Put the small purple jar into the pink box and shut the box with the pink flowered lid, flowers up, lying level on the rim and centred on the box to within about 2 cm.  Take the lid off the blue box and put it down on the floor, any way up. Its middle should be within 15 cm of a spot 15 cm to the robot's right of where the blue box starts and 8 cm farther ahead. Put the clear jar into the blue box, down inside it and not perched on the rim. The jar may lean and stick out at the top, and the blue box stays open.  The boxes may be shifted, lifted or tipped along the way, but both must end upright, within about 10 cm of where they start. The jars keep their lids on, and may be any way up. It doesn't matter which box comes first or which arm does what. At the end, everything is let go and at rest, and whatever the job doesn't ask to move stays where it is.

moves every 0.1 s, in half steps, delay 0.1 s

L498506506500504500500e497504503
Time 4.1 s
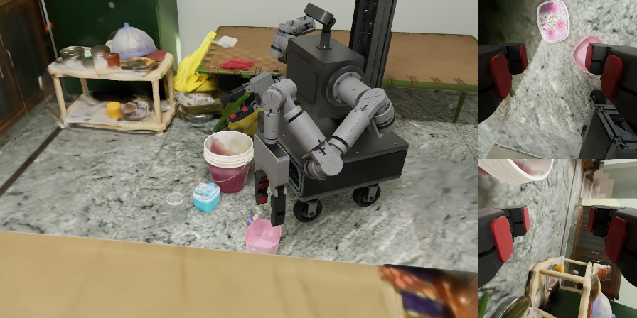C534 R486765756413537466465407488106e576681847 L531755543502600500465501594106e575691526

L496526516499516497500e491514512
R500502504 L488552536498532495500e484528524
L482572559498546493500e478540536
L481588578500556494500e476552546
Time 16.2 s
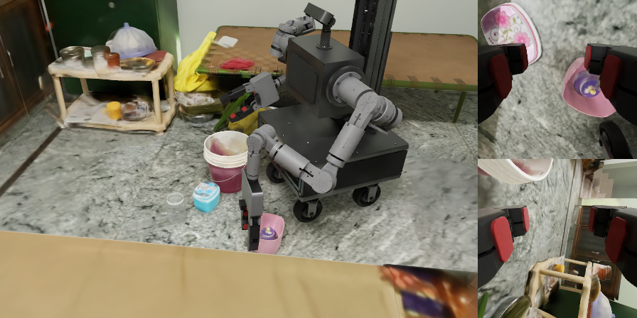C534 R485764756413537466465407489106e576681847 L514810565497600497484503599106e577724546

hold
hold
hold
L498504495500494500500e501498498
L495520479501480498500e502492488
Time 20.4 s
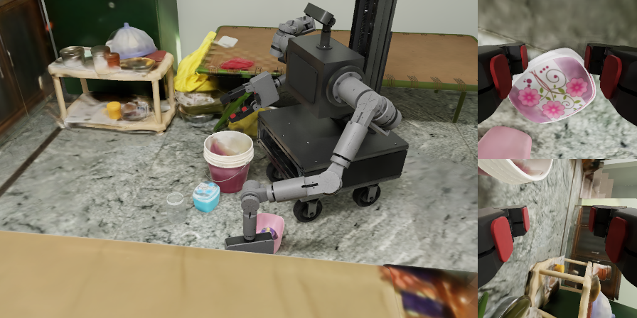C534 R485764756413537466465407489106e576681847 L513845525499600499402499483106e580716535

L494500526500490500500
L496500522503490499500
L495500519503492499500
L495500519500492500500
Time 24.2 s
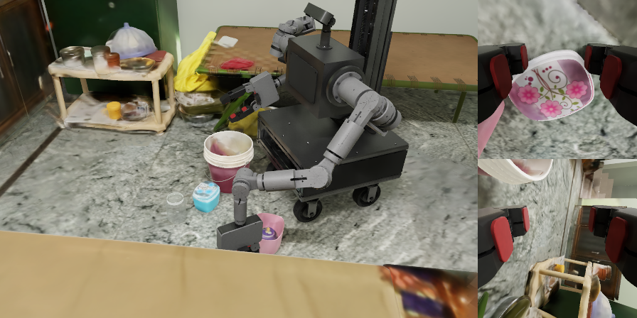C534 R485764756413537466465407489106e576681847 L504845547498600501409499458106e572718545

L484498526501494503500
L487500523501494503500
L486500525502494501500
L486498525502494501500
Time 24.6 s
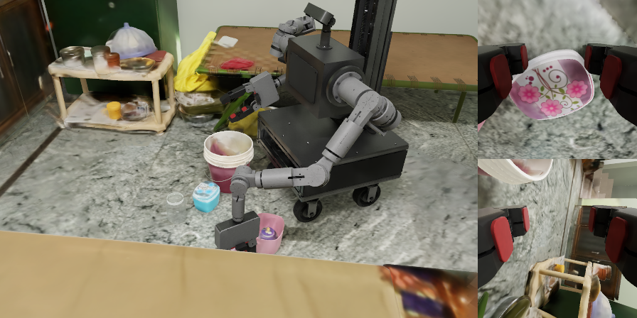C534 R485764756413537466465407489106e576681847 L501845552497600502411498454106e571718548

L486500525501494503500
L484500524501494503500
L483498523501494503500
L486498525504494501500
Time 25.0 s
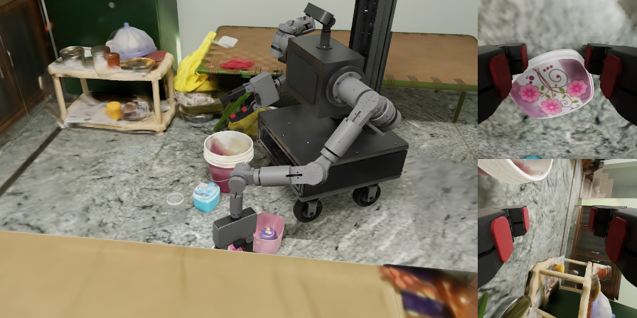C534 R485764756413537466465407489106e576681847 L497844557495600503413498450106e569718550

L487498523
L484498524501496503500
L484500524
L487500523501496503500
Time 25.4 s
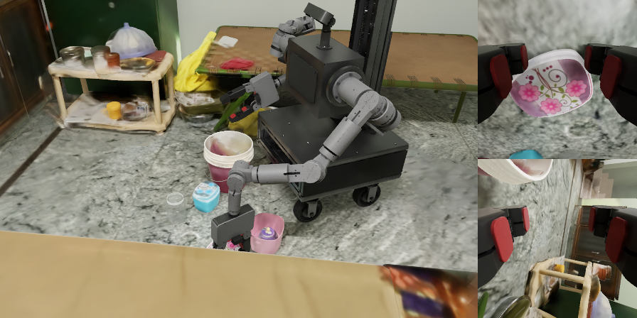C534 R485764756413537466465407489106e576681847 L494844562494600505415497447106e568718553

L484498524
L488500525499496502500
L487498527499494502500
L489500524500494500500
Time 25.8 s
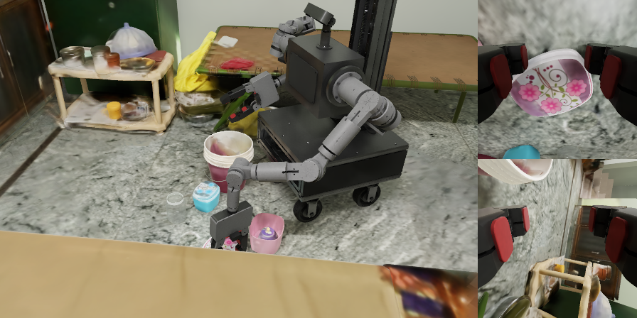C534 R485764756413537466465407489106e576681847 L492844567492600505417496445106e567719556

L490500526500494500500
L492500527497490501500
L496500526498488499500
L500500528498488499500
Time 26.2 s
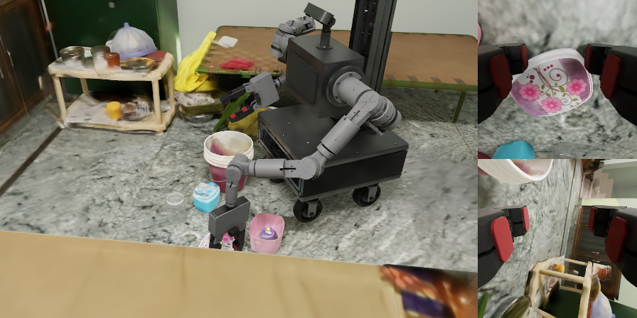C534 R485764756413537466465407489106e576681847 L489844573492600503421495439106e565719560

L503500527496484499500
L508500524497482497500
L511502521497484497500
L508502514499490497500e503514531
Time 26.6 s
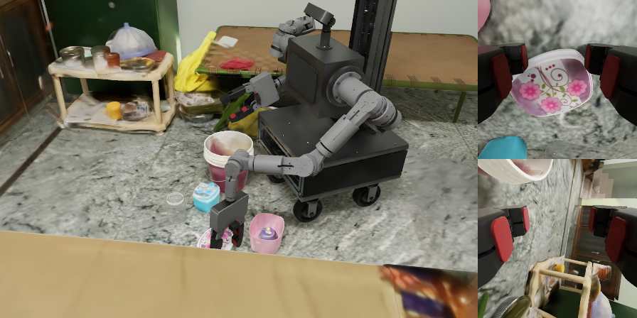C534 R485764756413537466465407489106e576681847 L490844579493600501428495431106e564720564

L511500511499490497500e503516531
L514498509497486497500
L513500505497488497500
L505490498
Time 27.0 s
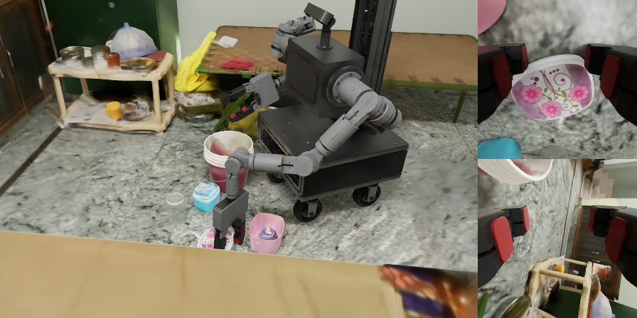C534 R485764756413537466465407489106e576681847 L493844581495600498434496425106e564722569

L501478487
L501486492e505508510
L501484496e506510517
L503476499
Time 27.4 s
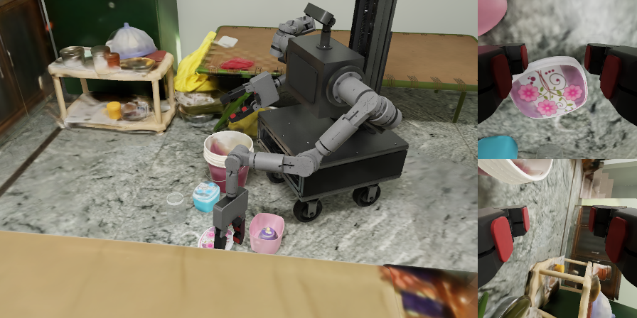C534 R485764756413537466465407489106e576681847 L493841579496600498436495424106e565723570

L501472496
L501482496
L503494499e499502513
Le501504515
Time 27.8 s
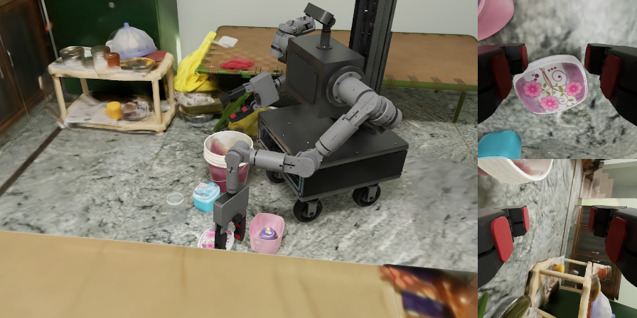C534 R485764756413537466465407489106e576681847 L494836579496600498435495424106e566724570

hold
hold
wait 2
L494498500500504500500e496496499
L482496497503516503500e497494490
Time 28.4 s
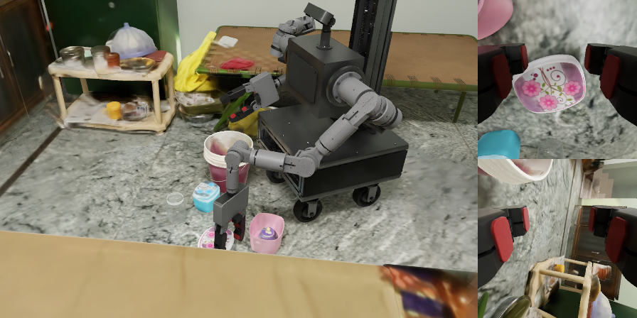C534 R485764756413537466465407489106e576681847 L494836579496600498435496424106e566724571

L465490497505528508500e500494478
L451484494504538512500e500490472
L443480491502544516500e499488470
L443478493502544516500e501488468
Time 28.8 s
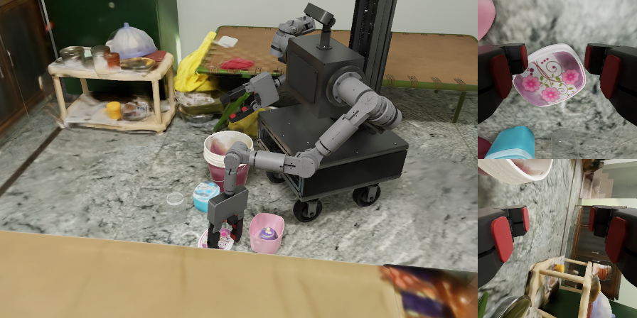C534 R485764756413537466465407489106e576681847 L486834578489599503420493441106e565722567

L449478493503538514500e497486473
L458480493501530513500e500490478
L474486494499518508500e501494485
L490494498499508502500e498496495
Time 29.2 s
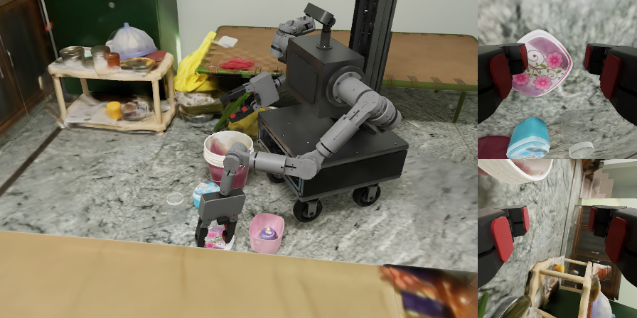C534 R485764756413537466465407489106e576681847 L475829577480598507409484463106e565720562

hold
hold
hold
hold
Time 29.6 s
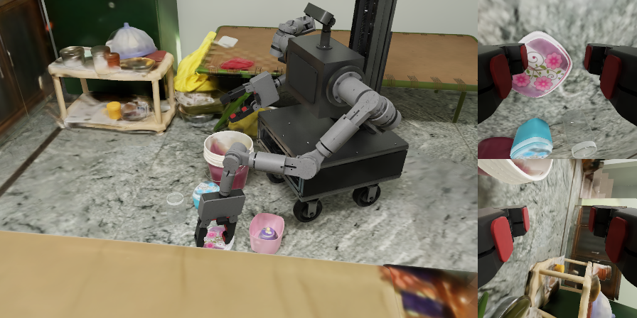C534 R485764756413537466465407489106e576681847 L475829577480598508408484465106e565720561

L496500500501502503500e504502495
L485502499500512506500e504502489
L470504499498524512500e504496484
L458504497496534516500e505494476
L454504497495540518500e504492472
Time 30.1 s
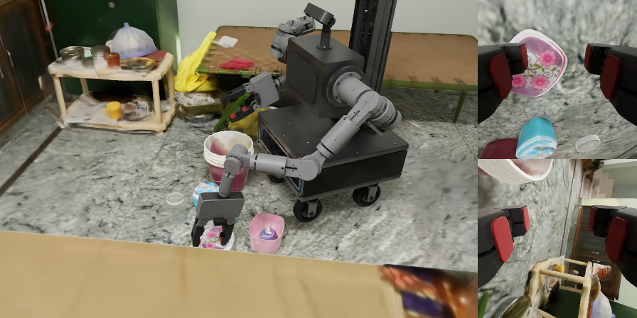C534 R485764756413537466465407489106e576681847 L470829577475596510405478478106e566719559

L452502497494542521500e508492469
L451500494491542522500e511492466
L456500492490540522500e510490468
L462498488490536520500e510492469
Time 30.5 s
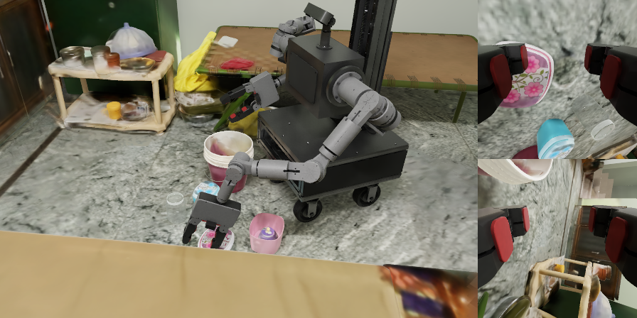C534 R485764756413537466465407489106e576681847 L460830576464592514408463509106e568718552

L468498488491530518500e510492474
L476498491494522515500e508494479
L488498493497514507500e504496489
L495500496e501498498
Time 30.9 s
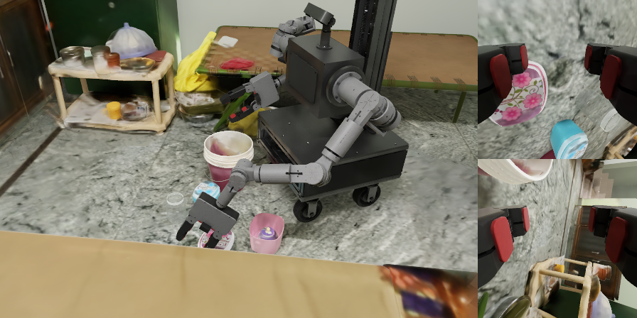C534 R485764756413537466465407489106e576682847 L454829574456588517417453530106e569716547

hold
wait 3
R499500497e497498501
R495504496502494501500e485494505
R489510494506486500500e466484511
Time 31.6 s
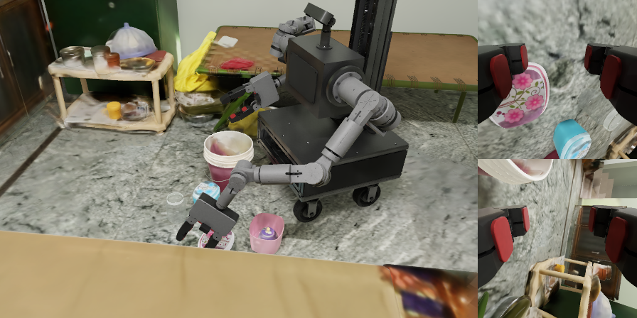C534 R485765756413537466465407488106e575681847 L454830574456588517417453531106e569716547

R481516488508480501500e450480513
R476522484510476502500e437478514
R468524483512472502500e420472512
R462524481515470501500e409464508
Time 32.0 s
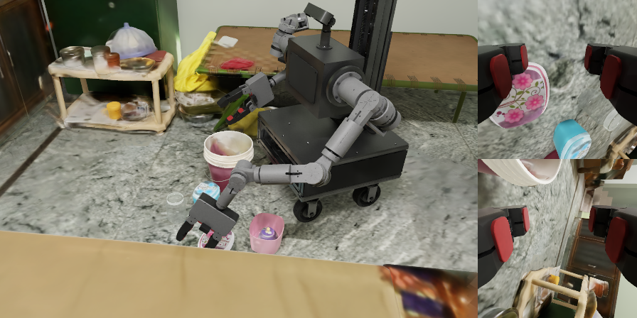C534 R481768754419538455469408477106e563676850 L454830574456588517418453531106e569716547

R451524477516466502500e397458501
R443522470518464503500e390454492
R435518462520464503500e385450482
R424510452519462505500e380448467
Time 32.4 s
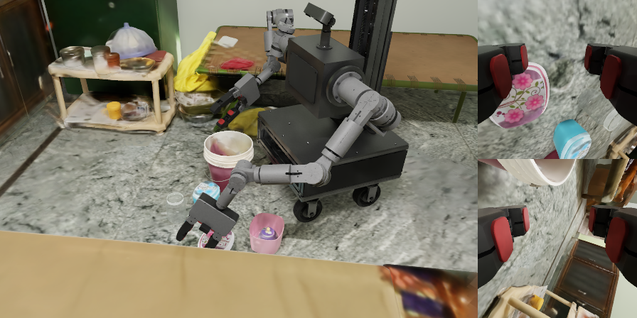C534 R470773748431543442479411459106e542667849 L454830574456588517417453531106e569716547

R419504437519462505500e378444454
R410490421519464505500e380442439
R410476406519466507500e383440425
R423470383515468506500e395450417
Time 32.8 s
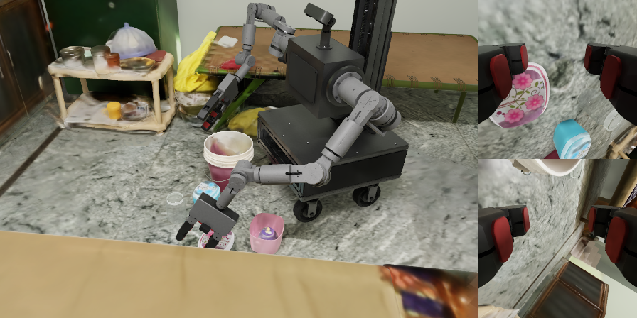C534 R451772734446550432495418443106e517655839 L454830574456588517417453531106e569716547

R432460363512470507500e405452406
R448454345512472509500e413454396
R465448333508474507500e427458393
R487440322505476504500e439460389
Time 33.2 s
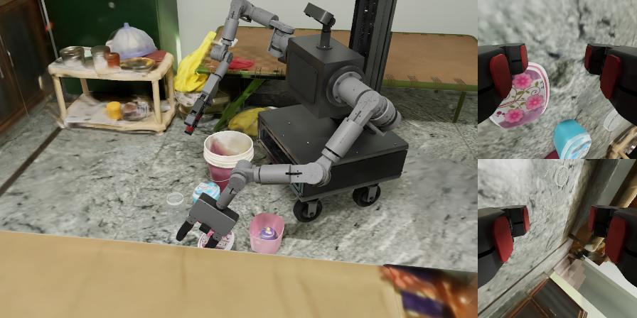C534 R438763704459554426513423437106e498644819 L454830574456588517417453531106e569716547

R508440321503478503500e453464392
R527438322503478503500e463470394
R546444334502480501500e475474403
R559446345500482500500e482480407
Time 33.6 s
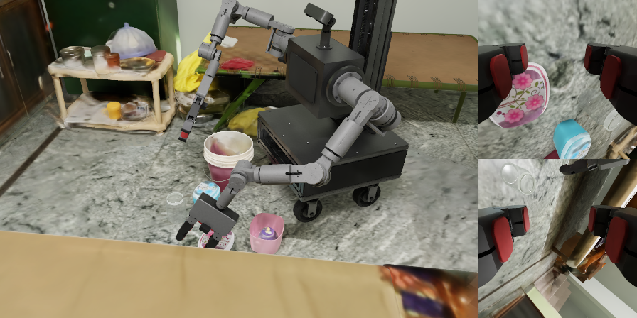C534 R440750667470554422524425438106e488637797 L454830574456588517417453531106e569716547

R562452365498486499500e490484419
R562464389499488497500e494488431
R558470411499490497500e497490445
R542480439500492500500e500492461
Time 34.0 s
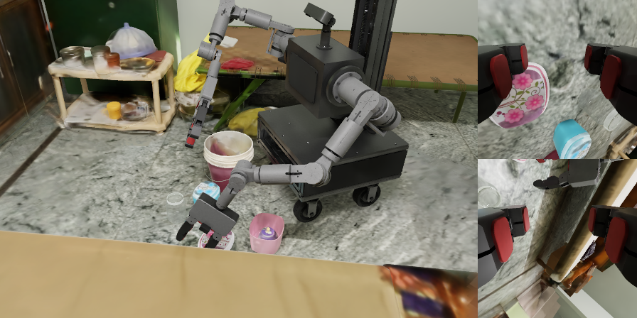C534 R453740640479554419529424442106e486634781 L454830574456588517418453531106e569716547

R526488465e500496478
R509496486e501498492
R501498498
hold
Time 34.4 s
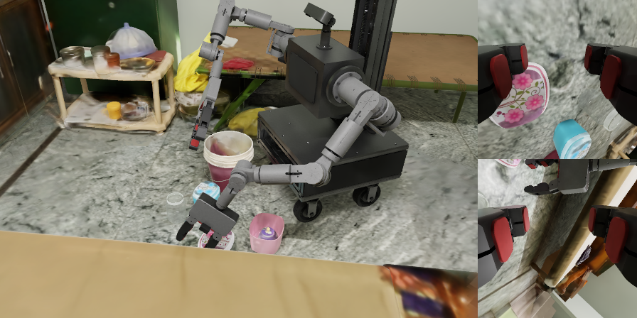C534 R458738633481554418531424443106e485633776 L454830574456588517418453531106e569716547

hold
hold
R498512499501500498500e495508496
R492544493506502496500e487522478
R487582482511504493500e480540452
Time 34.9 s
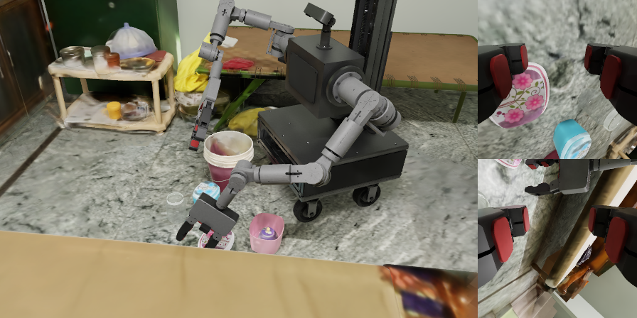C534 R457740633481555419530424442106e485635774 L454830574456588517418453531106e569716547

R491618473514504492500e475558431
R499646463515506489500e475578414
R515664454516508485500e481596403
R536674450515508482500e493612399
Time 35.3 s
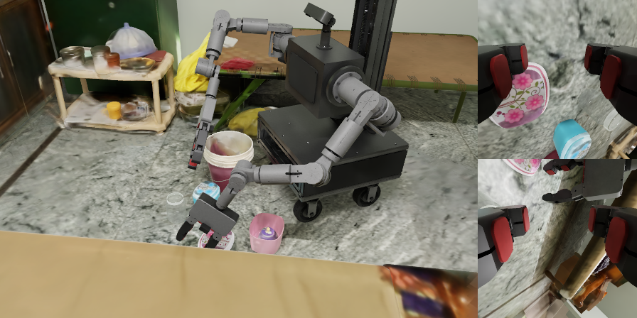C534 R454767627481564426522429433106e480649760 L454830574456588517418453531106e569716547

R557676445513508482500e507620398
R575666443512510481500e524618402
R592652443510510478500e535618413
R599634448510510480500e546610425
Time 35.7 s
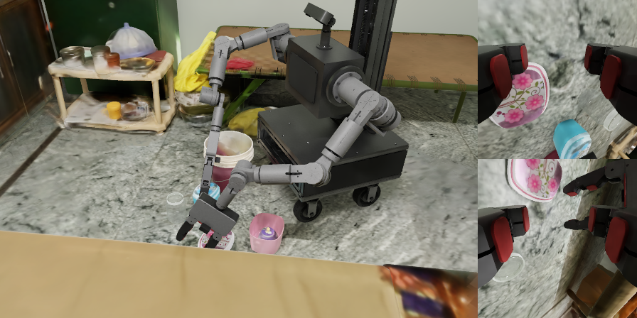C534 R466802615486573433507434426106e482673739 L454830574456588517418453531106e569716547

R599612459508512479500e552586430
R594588467506510483500e550570448
R572562474503508486500e540552464
R548536486502504490500e525530480
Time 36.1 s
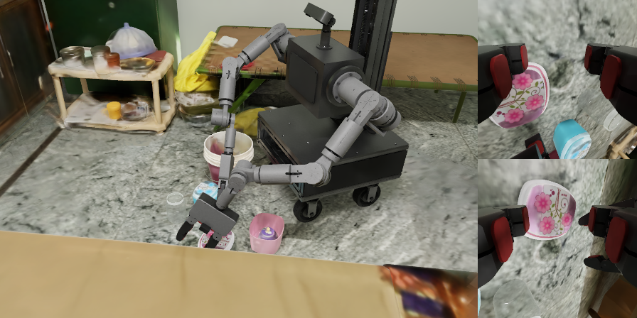C534 R485824607491578438492438422106e491691727 L454830574456588517418453531106e569716547

R519512494e509510493
hold
hold
hold
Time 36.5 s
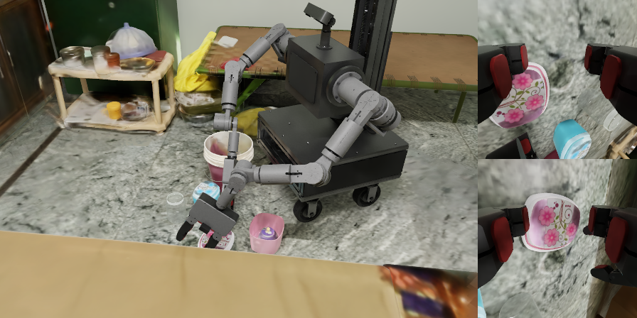C534 R489827606492579439489439422106e494695725 L454830574456588517418453531106e569716547

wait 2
R500508500 L498508499
R503516499 L496518500
R504522500e512514492 L496522500500498500500
R506520500e512514492 L495522502e498514523
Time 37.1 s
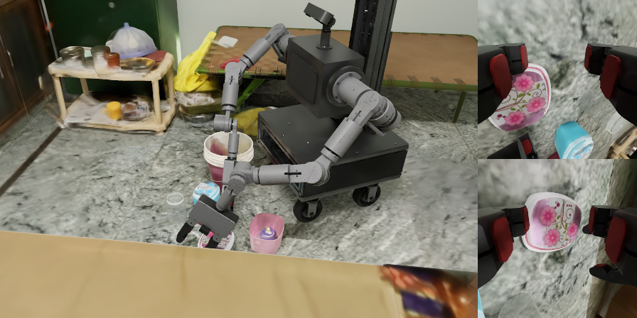C534 R489829606492579439490439422106e494696725 L454833573457589517417453531106e568716549

R503518499 L497520501e500516522
R501520498 L499520502
R498516493 L503516510
R497510486 L505510515
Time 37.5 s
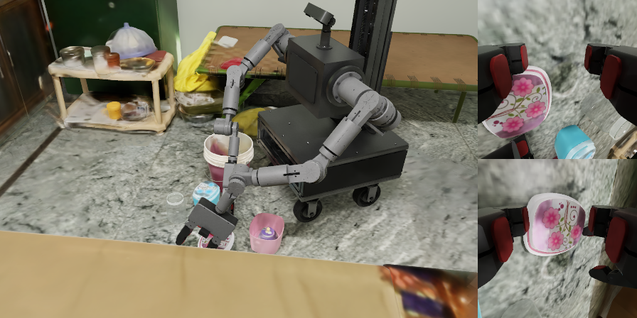C534 R489833605492579439489438422106e496701725 L453837574456588517417453531106e568718553

R496506483 L506504519
R494500481 L506498519
R497488486 L506488513
R499476491 L507480509
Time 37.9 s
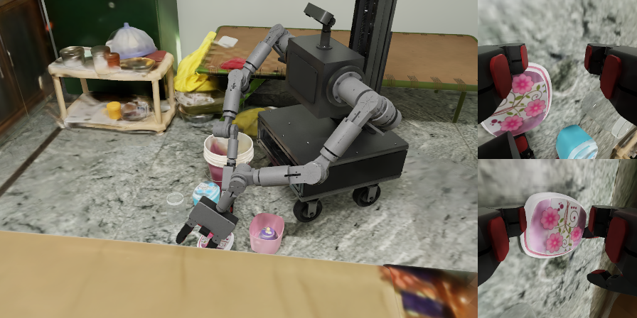C534 R488834602492579440489439421106e499704724 L453836576455588516418453533106e569720553

R502472494 L508476507
R503470497 L507474503
R505474498 L507478503e510508495
R503472497499498502500 L510478502e511510498
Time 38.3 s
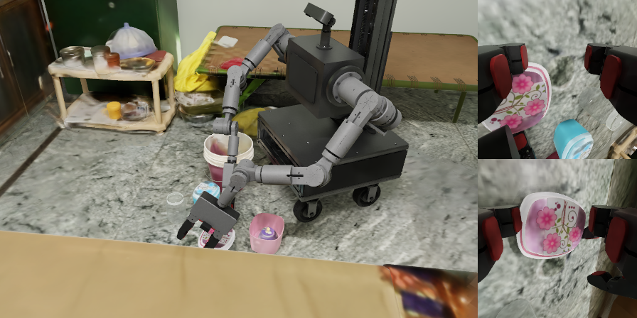C534 R489830602492580440488439421106e497699723 L454831577455588516418452532106e571720550

R508472497 L512478502
R510472497499496502500 L512478502501496498500
R505480498 L508486501
R503482499 L506486500
